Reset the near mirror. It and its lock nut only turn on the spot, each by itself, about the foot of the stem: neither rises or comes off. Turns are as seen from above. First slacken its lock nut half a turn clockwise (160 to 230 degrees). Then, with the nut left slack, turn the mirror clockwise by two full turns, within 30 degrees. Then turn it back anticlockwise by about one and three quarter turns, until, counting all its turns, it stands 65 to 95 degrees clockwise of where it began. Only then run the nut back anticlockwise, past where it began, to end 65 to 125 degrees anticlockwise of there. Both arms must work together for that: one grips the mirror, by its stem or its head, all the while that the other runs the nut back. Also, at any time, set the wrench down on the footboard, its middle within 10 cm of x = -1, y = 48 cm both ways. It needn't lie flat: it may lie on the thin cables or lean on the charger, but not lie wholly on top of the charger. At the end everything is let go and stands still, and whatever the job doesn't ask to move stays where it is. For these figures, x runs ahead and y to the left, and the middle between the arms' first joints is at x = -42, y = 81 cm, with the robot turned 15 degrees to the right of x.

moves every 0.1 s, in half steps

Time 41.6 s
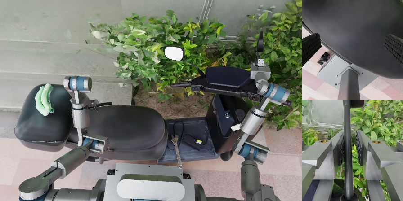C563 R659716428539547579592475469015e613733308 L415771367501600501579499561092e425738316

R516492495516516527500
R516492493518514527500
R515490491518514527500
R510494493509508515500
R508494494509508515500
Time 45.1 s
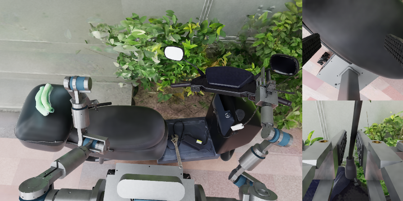C563 R652699400529508595596502471015e613760277 L415771367501600501579499561092e425738316

R476504496494496474500
R478506497494496472500
R478508495494496464500
R476510496492496460500
R478510497489496459500
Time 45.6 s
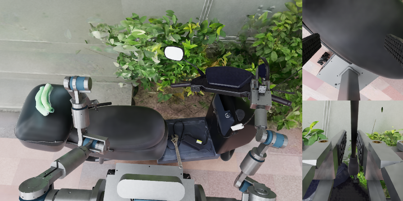C563 R645700400527505596593473475015e619761270 L415771367501600501579499561092e425738316

R480510501489498459500
R482510503490498461500
R482512507488498461500
R485512509488498461500
R485512511486500463500
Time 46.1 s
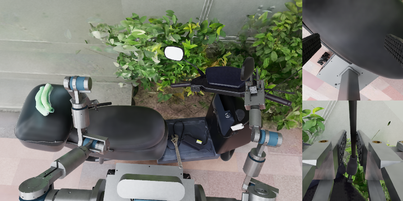C563 R640703401527506596578440481015e627759267 L415771367501600501579499561092e425738316

R485512513486500463500
R487512517484498463500
R489512519484498463500
R491512523482500465492
R496510524480500465492
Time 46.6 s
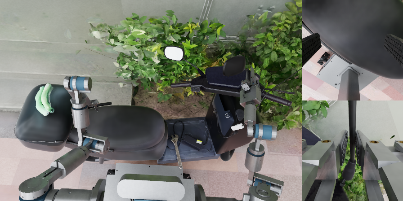C563 R637706406530511595554416493010e632755273 L415771367501600501579499561092e425738316

R497506516489500479495
R497506516491500487500
R499510522485500483500
R500512526483500481500
R501506516489500487500
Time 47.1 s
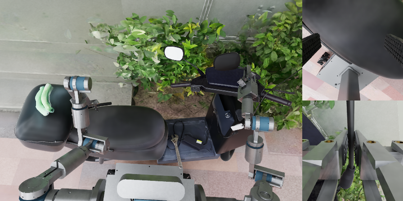C563 R636709411531518593541409504008e633750281 L415771367501600501579499561092e425738316

R503506516492502493500
R505512522488502493500
R506512526488502493500
R505512524488502493500
R509510523488504499500
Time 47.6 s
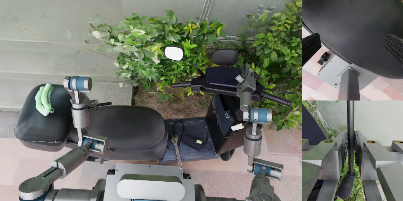C563 R637712417534526590535407513009e631746288 L415771367501600501579499561092e425738316

R513510523490504503500
R513508521492504504500
R513510521492506504500
R517506521495508508500
R519504519495508514500
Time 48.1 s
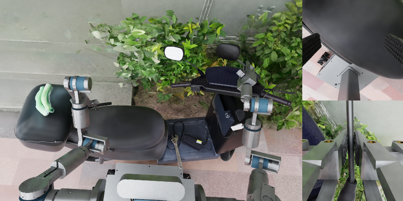C563 R641715422537535586543411517009e627741296 L415771367501600501579499561092e425738316

R521504517497508516500
R521502517497508512500
R523498515499510516506e471488524
R525496512503512520507e469490524
R523498515503512520505
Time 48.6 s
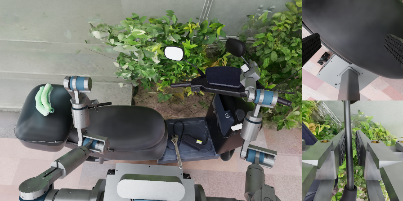C563 R647717427539542582559421513014e622738302 L415771367501600501579499561092e425738316

R515498509501506510500
R516496507505508514500
R524500506508514526500
R518498505505510518500e475494514
R516496505507512518500e473496512
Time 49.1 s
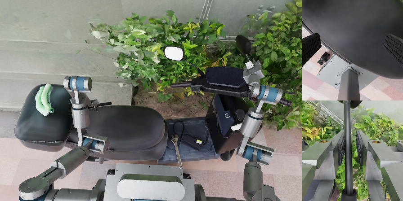C563 R651717428539546580573432503015e618735305 L415771367501600501579499561092e425738316

R522498505510516525500
R524498502512518527500
R522496503514518529500
R520496501514516529500
R520496501514516527500
